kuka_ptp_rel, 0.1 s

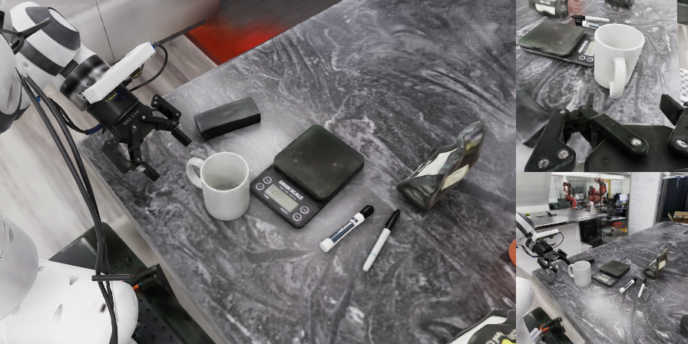R joints 33 -7 22 -144 -38 93 -37, 298 128 64, 20 -83 -52, -96 -27 7, 87. Camera 45 -351 779, 39 42 -82, 72 -69 0

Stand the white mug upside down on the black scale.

PTP_REL {A1 -0.12, A2 -0.12, A3 -0.14, A4 -0.47, A5 -0.35, A6 0.51, A7 -0.05}
GRIP(87.2)
